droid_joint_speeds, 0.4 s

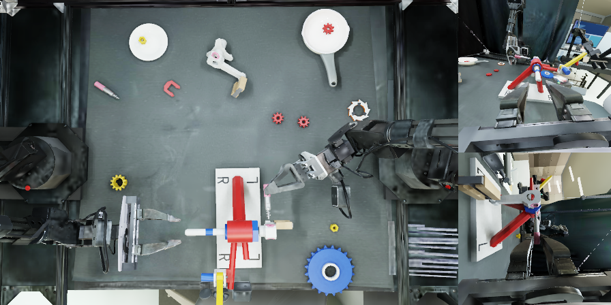R joints -16 8 60 -51 -76 -72, -60 -80 154, -56 83 -2, 1 3 100, 12. L joints -50 10 62 -53 -81 1, -147 117 145, 2 -100 1, -97 -2 23, 36. Camera -21 -3 832, 6 1 -100, 0 -100 -1

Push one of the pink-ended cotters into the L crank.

[0.00, 0.00, 0.00, 0.00, 0.00, 0.00, 1.00, 0.10, 0.04, -0.08, 0.09, 0.06, 0.02, 0.41]
